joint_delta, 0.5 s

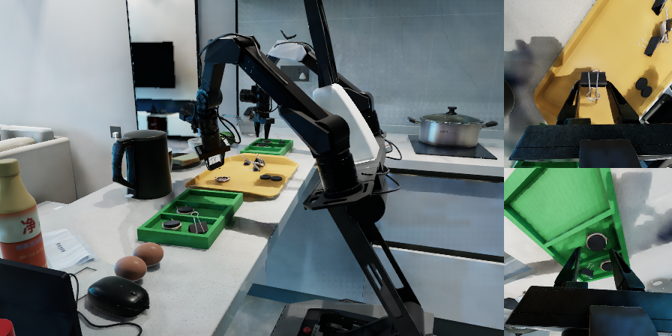R joints -3 126 -91 36 1 -68, 414 -356 72, 2 -1 -100, 90 -43 2, 47. L joints -21 126 -78 9 -14 22, 399 111 60, 12 -45 -89, -71 -67 24, 41. Camera -152 1132 389, 37 -89 -28, -92 -38 0

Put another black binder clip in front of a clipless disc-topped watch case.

R587423668357434770499 L549438664377492535490
